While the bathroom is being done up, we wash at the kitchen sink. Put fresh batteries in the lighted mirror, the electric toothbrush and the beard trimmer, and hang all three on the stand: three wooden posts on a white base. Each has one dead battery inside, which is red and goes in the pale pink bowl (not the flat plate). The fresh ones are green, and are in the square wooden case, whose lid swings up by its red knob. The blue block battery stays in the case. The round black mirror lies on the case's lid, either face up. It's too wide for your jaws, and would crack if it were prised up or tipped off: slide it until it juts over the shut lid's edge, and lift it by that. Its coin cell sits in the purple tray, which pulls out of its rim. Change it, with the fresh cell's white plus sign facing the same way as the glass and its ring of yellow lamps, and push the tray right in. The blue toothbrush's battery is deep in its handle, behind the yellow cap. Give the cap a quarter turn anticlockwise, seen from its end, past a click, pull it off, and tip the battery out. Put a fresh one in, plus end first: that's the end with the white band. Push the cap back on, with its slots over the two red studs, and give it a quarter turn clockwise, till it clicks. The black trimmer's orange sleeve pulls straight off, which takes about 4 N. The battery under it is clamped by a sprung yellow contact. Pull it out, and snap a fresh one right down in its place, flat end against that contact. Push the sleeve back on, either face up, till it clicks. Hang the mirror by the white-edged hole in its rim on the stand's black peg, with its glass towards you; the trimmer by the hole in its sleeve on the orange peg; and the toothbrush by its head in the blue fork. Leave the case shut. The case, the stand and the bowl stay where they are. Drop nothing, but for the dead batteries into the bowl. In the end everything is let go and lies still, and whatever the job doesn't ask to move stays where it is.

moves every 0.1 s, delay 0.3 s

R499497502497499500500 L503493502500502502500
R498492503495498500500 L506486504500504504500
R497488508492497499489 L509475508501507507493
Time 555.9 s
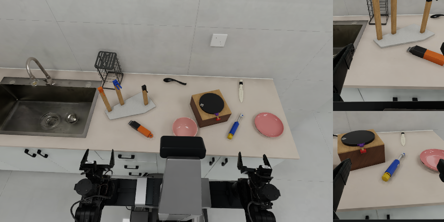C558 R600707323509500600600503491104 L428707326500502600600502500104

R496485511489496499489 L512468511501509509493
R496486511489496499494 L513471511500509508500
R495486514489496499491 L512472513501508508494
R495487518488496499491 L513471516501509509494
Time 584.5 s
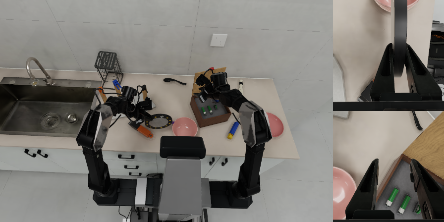C558 R543704406451566557565484574037 L484715372570571507510500401011

R480515480495484495494
R485512486496489496500
R483514486496488496500
R479516482496484496500
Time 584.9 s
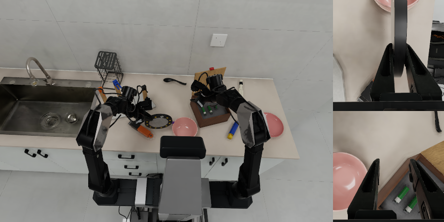C558 R537708398446572543549485586032 L484715372570571507510500401011

R475519477494482496500
R475522474493481495500
R477519475494481496494
R480516477495483497494
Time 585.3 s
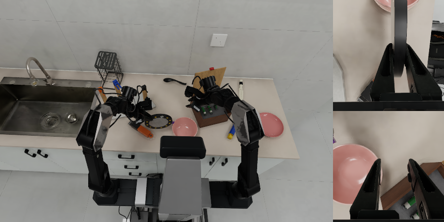C558 R530714391444578528530488595031 L484715372570571507510500401011

R485512483496488498500
R488509485497490499500
R490507487497491499500
R492507488497492499500
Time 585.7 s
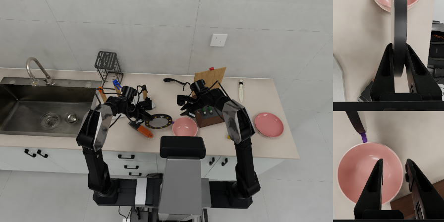C558 R523720383443582509508494599026 L484715372570571507510500401011

R493506491498494500500
R494505492499495500500
R495503493499495500500
R496503493498495500500
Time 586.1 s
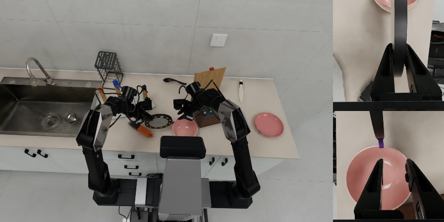C558 R520723379444583501498498600026 L484715372570571507510500401011

R496503494499496500500
R495503493499496500500
R496502493499496500500
R497501496
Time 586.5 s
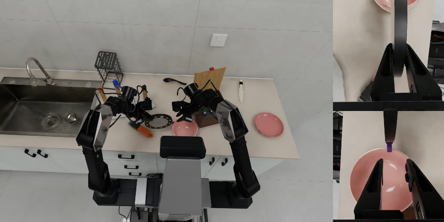C558 R518724376444583497493499600026 L484715372570571507510500401011

hold
hold
hold
hold
